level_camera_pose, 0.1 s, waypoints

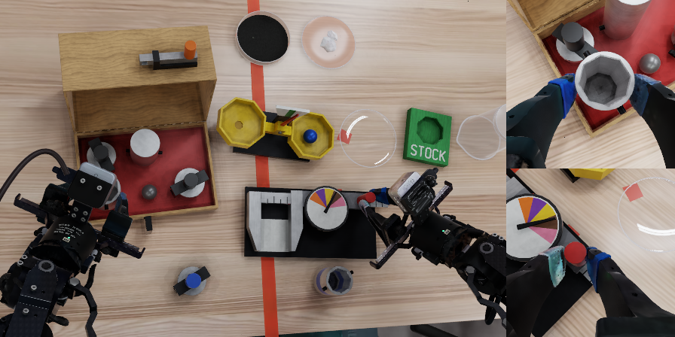R 343 825 137, -50 70 51, 71 0 70, 16. L -37 818 136, 29 69 66, 92 -1 -38, 43. Camera 873, 20 96 21, 98 -20 0
R586706284450570551571500570016 L491705284529569566592499462043

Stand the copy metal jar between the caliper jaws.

R586706284451571551571500570000 L491700284528570566592499461000
